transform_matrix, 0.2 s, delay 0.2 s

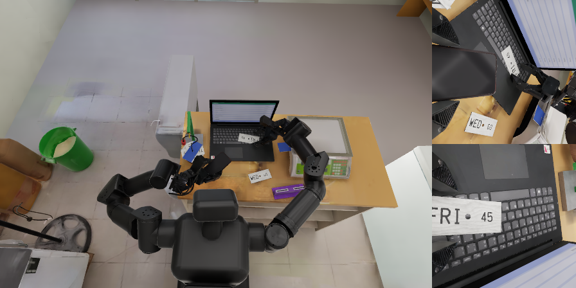R 596 -221 32, 12 58 -81, 98 -17 3, 70. L 359 1 146, 58 -58 -58, -71 -71 0, 76. Camera -115 -23 1255, 48 2 -88, 4 -100 0
right matrix: 0.121 0.985 0.124 0.596 0.799 -0.171 0.577 -0.221 0.590 0.029 -0.807 0.032; gripper: 0.070
left matrix: 0.406 -0.708 0.578 0.359 -0.408 -0.706 -0.579 0.001 0.818 -0.001 -0.575 0.146; gripper: 0.076

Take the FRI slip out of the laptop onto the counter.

right matrix: 0.124 0.985 0.124 0.596 0.797 -0.173 0.578 -0.221 0.591 0.027 -0.807 0.027; gripper: 0.069
left gripper: 0.065
